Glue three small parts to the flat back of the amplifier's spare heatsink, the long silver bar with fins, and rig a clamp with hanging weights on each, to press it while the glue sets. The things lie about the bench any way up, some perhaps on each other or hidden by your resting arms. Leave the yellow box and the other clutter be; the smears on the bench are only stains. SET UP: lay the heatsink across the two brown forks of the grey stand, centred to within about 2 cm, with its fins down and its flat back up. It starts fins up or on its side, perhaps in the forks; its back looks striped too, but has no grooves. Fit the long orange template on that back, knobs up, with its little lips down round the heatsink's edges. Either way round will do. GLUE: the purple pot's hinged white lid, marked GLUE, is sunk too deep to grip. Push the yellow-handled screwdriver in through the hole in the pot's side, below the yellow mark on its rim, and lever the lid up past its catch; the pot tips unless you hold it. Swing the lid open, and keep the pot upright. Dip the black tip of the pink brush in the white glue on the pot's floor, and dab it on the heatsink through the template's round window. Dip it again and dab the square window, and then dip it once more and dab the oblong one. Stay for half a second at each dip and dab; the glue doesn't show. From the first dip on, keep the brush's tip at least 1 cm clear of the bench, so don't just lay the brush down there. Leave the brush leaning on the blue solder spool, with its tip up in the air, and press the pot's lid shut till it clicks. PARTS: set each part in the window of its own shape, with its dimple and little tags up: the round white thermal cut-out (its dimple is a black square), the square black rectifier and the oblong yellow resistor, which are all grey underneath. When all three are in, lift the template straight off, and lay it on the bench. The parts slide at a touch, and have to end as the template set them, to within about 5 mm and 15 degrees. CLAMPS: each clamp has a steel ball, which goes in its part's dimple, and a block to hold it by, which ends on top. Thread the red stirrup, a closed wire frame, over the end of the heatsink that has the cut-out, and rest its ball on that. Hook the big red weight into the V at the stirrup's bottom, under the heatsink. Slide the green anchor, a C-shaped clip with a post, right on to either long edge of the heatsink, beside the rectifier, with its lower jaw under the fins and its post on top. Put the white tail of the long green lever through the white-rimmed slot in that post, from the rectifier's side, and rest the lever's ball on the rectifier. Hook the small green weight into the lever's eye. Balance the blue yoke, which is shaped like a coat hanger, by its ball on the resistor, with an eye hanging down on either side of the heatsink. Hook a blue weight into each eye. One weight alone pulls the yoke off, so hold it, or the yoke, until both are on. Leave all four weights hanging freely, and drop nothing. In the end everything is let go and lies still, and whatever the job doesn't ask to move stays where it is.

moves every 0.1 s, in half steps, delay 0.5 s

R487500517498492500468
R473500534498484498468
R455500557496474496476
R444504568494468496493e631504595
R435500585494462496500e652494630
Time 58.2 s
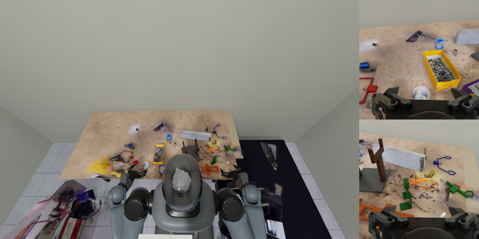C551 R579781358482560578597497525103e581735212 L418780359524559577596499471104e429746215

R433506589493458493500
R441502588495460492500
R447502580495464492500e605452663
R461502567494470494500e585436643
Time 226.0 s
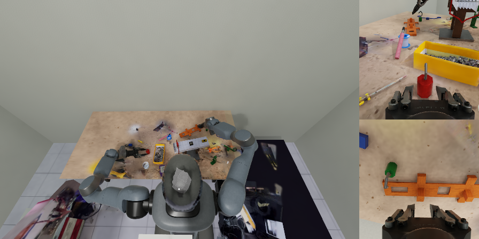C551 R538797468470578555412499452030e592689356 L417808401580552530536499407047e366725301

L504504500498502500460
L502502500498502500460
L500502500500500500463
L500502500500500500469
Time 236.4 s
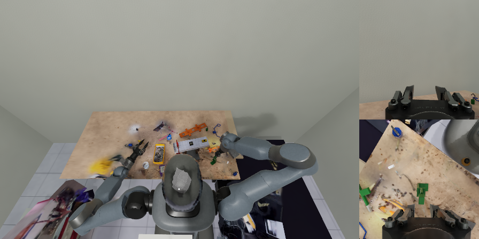C551 R564773375488598515417498445030e615642309 L420764404552496585585496448045e366725263

R506498500 L472482478479508514500
L468478477476510518500
Re459468511 L462472477474510520500
Re453464514 L462470473472512520500
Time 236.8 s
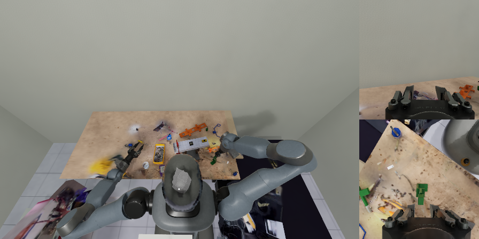C551 R564774375488598514417498445030e611637311 L412765400548512587588497452045e364714256

L466470479476512518500
L469474484483508517500
L483488491491504509500
Re480486504 L494492500
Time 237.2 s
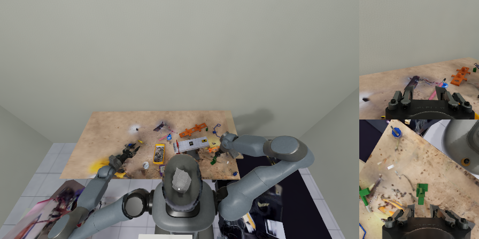C551 R565773375489598515417498445030e605632313 L406762395551534579585498447045e364707251

Re484488505
hold
hold
hold
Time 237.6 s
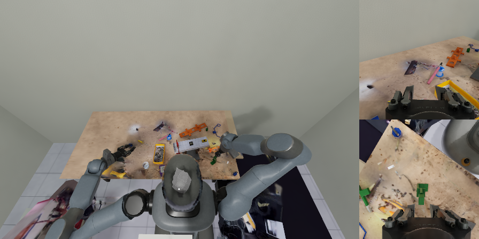C551 R565773375489598515417499445030e601629314 L400758391551549571581500442045e364704249

R498522504
R498542506
R500536504
R500528506500502500500
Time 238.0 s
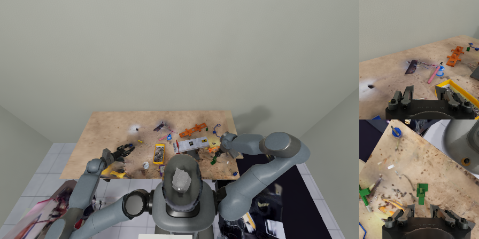C551 R565773375489598515417499445030e600629316 L400758391551550570581499441045e364704249

R499528508
R498530504
R498520504
R500514506
